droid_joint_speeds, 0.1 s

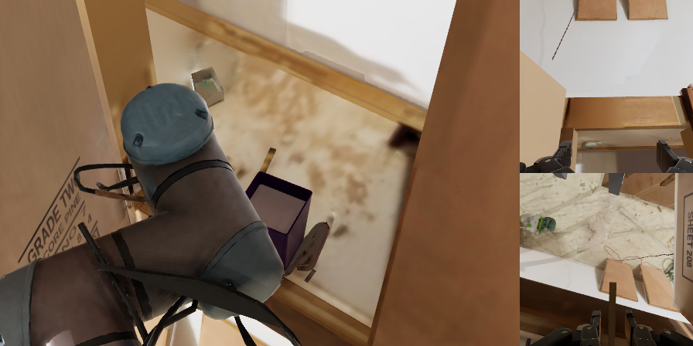R joints -29 -116 -52 -96 84 46, 479 308 42, 15 4 -99, -27 96 0, 28. L joints 154 -107 116 -135 -139 48, 254 599 101, 85 3 -52, -1 100 3, 88. Camera 149 1 764, 52 37 -77, 57 -82 0

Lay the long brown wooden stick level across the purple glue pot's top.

[0.00, 0.02, -0.04, 0.04, 0.00, 0.01, 0.68, 0.00, 0.00, 0.00, 0.00, 0.00, 0.00, 0.00]
